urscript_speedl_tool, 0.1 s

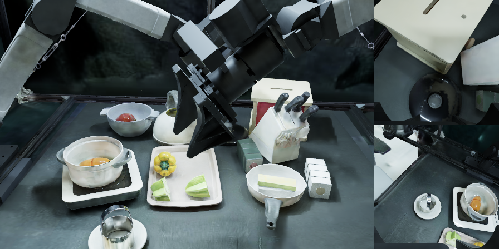R -1 299 511, -78 60 -19, -37 -19 91, 58. L 80 405 822, 57 80 21, 35 0 -94, 49. Camera 474, 0 47 88, 100 0 0

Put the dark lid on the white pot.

speedl(in_tool([0.000, 0.000, 0.000, 0.00, 0.00, 0.00]), a=5) # right
rq_move(51) # right
speedl(in_tool([-0.006, -0.002, 0.107, -0.02, 0.02, 0.00]), a=5) # left
rq_move(87) # left
